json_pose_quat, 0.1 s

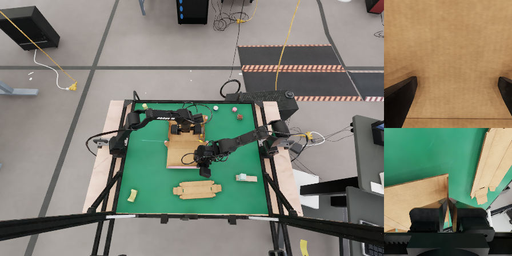R -105 -33 59, -26 51 -82, -95 2 32, 3. L 115 40 15, 0 -1 -100, 0 -100 1, 78. Camera -302 -5 1027, 41 1 -91, 1 -100 -1
{"right": {"position": [-0.105, -0.033, 0.059], "rotation": [0.077, -0.637, 0.709, 0.294], "gripper": 0.003}, "left": {"position": [0.115, 0.040, 0.015], "rotation": [0.006, 1.000, 0.001, 0.001], "gripper": 0.078}}

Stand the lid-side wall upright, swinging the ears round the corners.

{"right": {"position": [-0.107, -0.034, 0.060], "rotation": [0.056, -0.632, 0.708, 0.309], "gripper": 0.022}, "left": {"position": [0.115, 0.042, 0.012], "rotation": [0.000, 1.000, 0.004, 0.000]}}
